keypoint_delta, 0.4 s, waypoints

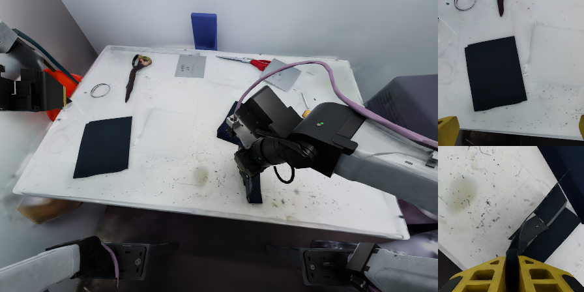R 64 419 177, -28 93 25, 80 9 59, 8. L -342 241 223, 1 87 49, 100 0 -1, 94. Camera 552, 0 89 46, 100 1 0

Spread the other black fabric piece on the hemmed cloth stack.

R495482528484495480462495478 L500500500505500500496500500
